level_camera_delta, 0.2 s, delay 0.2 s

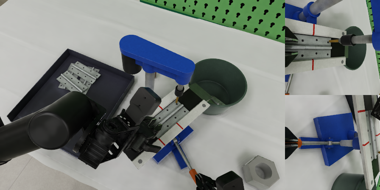R 164 685 127, -30 64 71, 92 0 40, 0. L 33 587 254, 54 69 47, 66 -1 -75, 16. Camera 772, 0 86 52, 100 0 0

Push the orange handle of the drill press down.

R498465506500500500500 L499515499500500500501
